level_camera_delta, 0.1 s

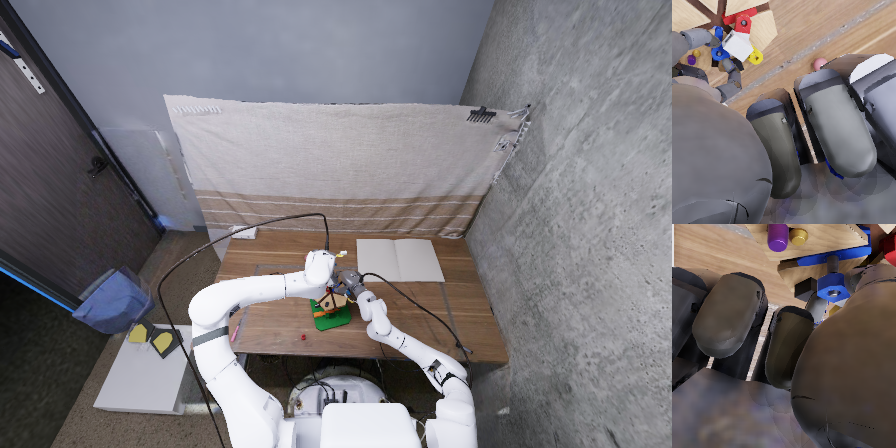R 13 1113 632, -56 81 18, -19 9 -98, 18, tips -12 -154 233, -9 -176 233, 4 -138 136, 28 -137 128, 36 -151 114. L -12 939 572, -6 97 -22, -27 20 94, 92, tips -68 118 222, -69 224 220, -24 140 124, -1 144 121, 16 150 113. Camera 1317, 1 74 67, 100 -1 0

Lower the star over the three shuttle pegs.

R498502499500500500482i500500500m500500500r500500500l500500500 L500500500500500500502t500500500i500499500
